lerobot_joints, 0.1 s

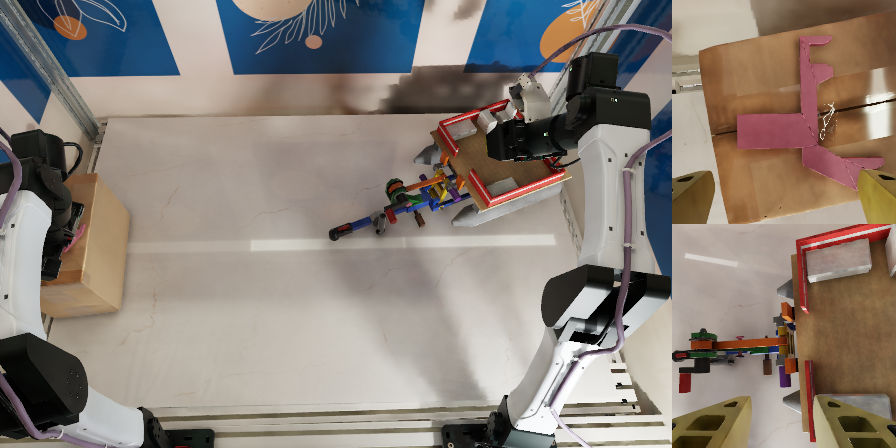R joints -10 117 129 -77 -28 -16, 467 -310 257, 45 40 -80, 29 -91 -29, 31. L joints 14 96 94 -76 -27 -68, 305 459 214, 5 48 -88, 100 -8 2, 72. Camera -37 -10 905, 48 -1 -88, -2 -100 0
{"right_j1.pos": -10.5, "right_j2.pos": 117.5, "right_j3.pos": 129.5, "right_j4.pos": -76.8, "right_j5.pos": -27.8, "right_j6.pos": -16.3, "right_grip.pos": 33, "left_j1.pos": 14.4, "left_j2.pos": 95.7, "left_j3.pos": 93.6, "left_j4.pos": -76.5, "left_j5.pos": -26.5, "left_j6.pos": -67.7, "left_grip.pos": 77}

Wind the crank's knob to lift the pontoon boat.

{"right_j1.pos": -10.5, "right_j2.pos": 117.5, "right_j3.pos": 129.5, "right_j4.pos": -76.8, "right_j5.pos": -27.8, "right_j6.pos": -16.3, "right_grip.pos": 33, "left_j1.pos": 14.6, "left_j2.pos": 95.9, "left_j3.pos": 93.5, "left_j4.pos": -76.8, "left_j5.pos": -27.9, "left_j6.pos": -67.7, "left_grip.pos": 78}
